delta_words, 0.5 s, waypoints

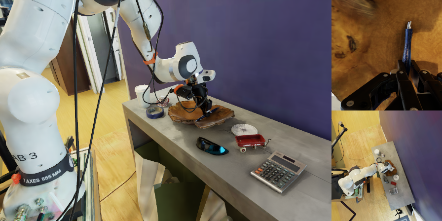R 153 469 849, 27 96 -3, -39 14 91, 14. Camera 501, -4 45 89, 100 9 0

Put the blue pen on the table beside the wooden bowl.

R left 2 up 3 near 1 close 14
